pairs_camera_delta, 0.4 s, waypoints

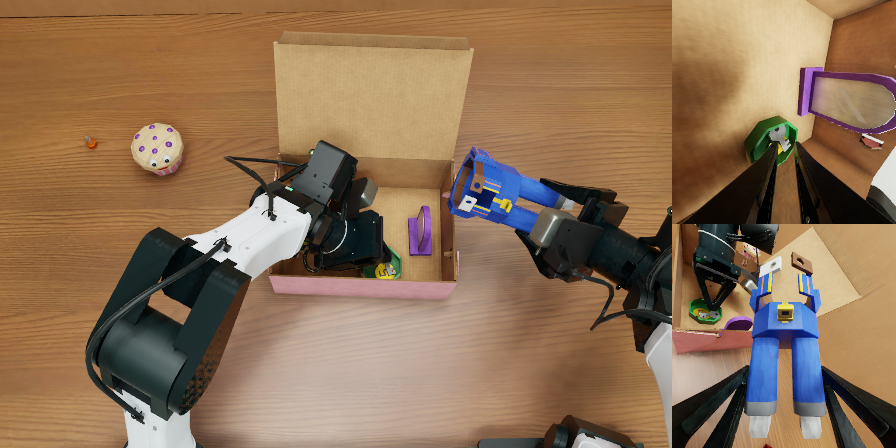R 254 -19 780, -62 -49 62, 33 -87 -37, 65. L 65 48 906, 63 32 71, 78 -21 -59, 15. Camera 902, 0 -35 -94

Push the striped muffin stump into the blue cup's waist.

R: position x=+0 y=+0 z=+0 rotation rx=+0.1 ry=+0.0 rz=+0.0 grip=-41 | L: position x=-10 y=-27 z=-69 rotation rx=+0.3 ry=+0.3 rz=+0.3 grip=-1
